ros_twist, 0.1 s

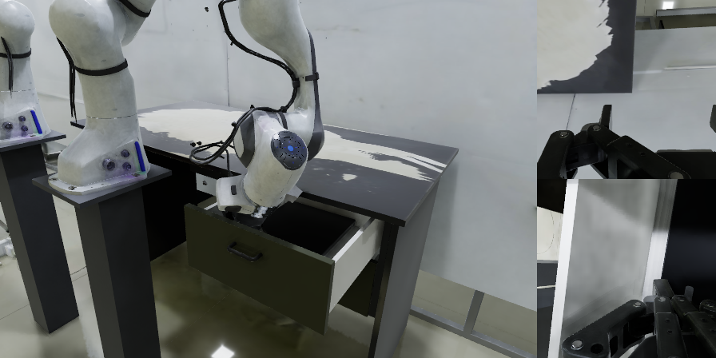R 103 -529 205, 23 56 -80, 15 -83 -54, 0. L 350 309 717, 49 0 -87, 0 100 1, 88. Camera -475 -1017 665, 76 52 -39, 57 -82 3

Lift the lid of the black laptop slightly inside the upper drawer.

right_twist: {linear: {x: -0.002, y: 0.016, z: 0.001}, angular: {x: 0.00, y: 0.00, z: 0.00}}
right_gripper: {position: 0.000}
left_twist: {linear: {x: 0.000, y: 0.000, z: 0.000}, angular: {x: 0.00, y: 0.00, z: 0.00}}
left_gripper: {position: 0.088}
